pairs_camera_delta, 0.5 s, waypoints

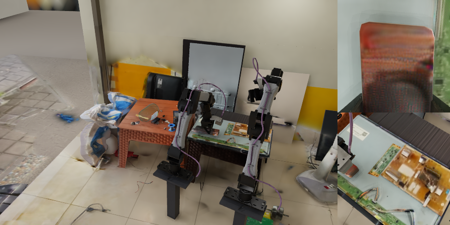R 488 -80 1543, -16 22 96, 98 -11 19, 89. L 267 114 1809, 23 89 39, -38 45 -81, 43. Camera 1039, 0 -87 -49

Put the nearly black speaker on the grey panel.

R: position x=+0 y=+0 z=+0 rotation rx=-0.1 ry=+0.1 rz=+0.1 grip=+1 | L: position x=+5 y=+4 z=+14 rotation rx=+1.2 ry=-0.5 rz=-0.1 grip=-43
